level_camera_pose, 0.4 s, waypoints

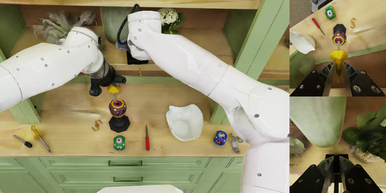R -17 508 658, -8 67 74, 99 -1 12, 14. L -105 622 592, 20 88 43, -93 3 36, 14. Camera 909, 2 76 65, 100 -2 0
R496627415492567574599499512014 L474655398520588543407503536014

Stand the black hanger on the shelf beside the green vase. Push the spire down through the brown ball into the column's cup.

R496626417492565575599499511000 L475655399519588543408500540000
